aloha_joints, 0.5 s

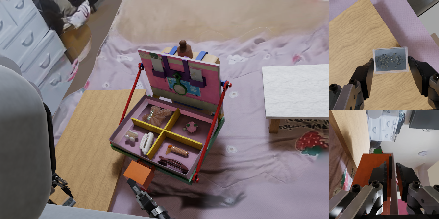R joints -89 69 -6 112 -97 9 14, 292 133 147, 64 77 3, -7 1 100, 16. L joints 102 62 0 -118 -21 -30 5, 220 363 111, -13 -23 -97, -87 50 0, 44. Camera 1 -193 860, 61 29 -74, 19 -96 -22
[1.772, 1.078, -0.007, -2.060, -0.374, -0.528, 0.092, 0.44, -1.557, 1.208, -0.100, 1.962, -1.687, 0.158, 0.237, 0.16]

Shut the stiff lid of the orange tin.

[1.772, 1.078, -0.007, -2.060, -0.374, -0.528, 0.092, 0.00, -1.567, 1.213, -0.089, 2.000, -1.612, 0.189, 0.164, 0.00]
